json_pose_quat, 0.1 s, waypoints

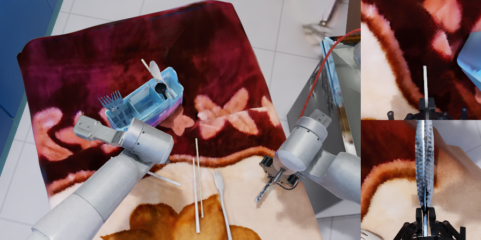R 378 -198 52, 1 -1 -100, -73 -68 0, 9. L 467 127 53, 12 21 -97, 85 -53 -1, 4. Camera 177 63 1097, 34 -6 -94, -18 -98 0
{"right": {"position": [0.378, -0.198, 0.052], "rotation": [0.002, 0.916, -0.401, 0.005], "gripper": 0.009}, "left": {"position": [0.467, 0.127, 0.053], "rotation": [0.063, -0.869, -0.479, -0.105], "gripper": 0.004}}

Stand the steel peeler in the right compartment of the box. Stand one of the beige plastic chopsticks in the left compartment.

{"right": {"position": [0.423, -0.180, 0.070], "rotation": [-0.020, 0.937, -0.341, 0.071], "gripper": 0.000}, "left": {"position": [0.487, 0.109, 0.063], "rotation": [0.049, -0.916, -0.378, -0.122], "gripper": 0.000}}
